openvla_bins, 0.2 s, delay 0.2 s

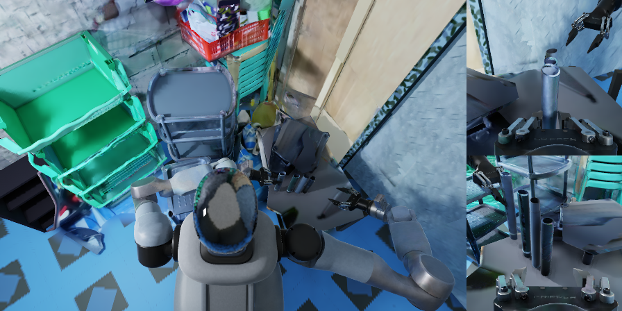R 474 182 1270, -61 -21 77, 67 -66 35, 69. L 229 121 1317, 88 20 42, 2 88 -48, 23. Camera 1370, 0 -47 -88

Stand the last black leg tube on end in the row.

128 128 128 128 128 128 173 129 129 128 128 129 129 33
